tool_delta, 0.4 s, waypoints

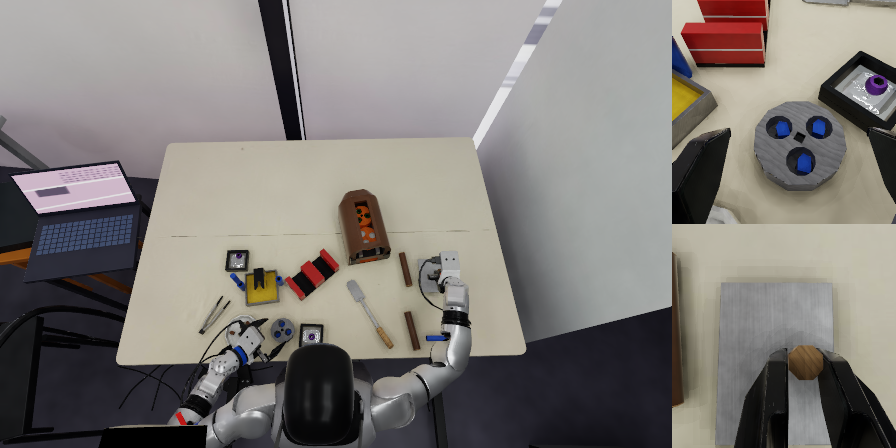R 312 1027 325, 0 81 59, 100 -1 2, 16. L -180 1011 148, 66 47 59, 66 0 -75, 79. Camera 1069, 0 90 43, 100 0 0

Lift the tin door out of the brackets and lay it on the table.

R497501501499498498484 L500500500500500500501
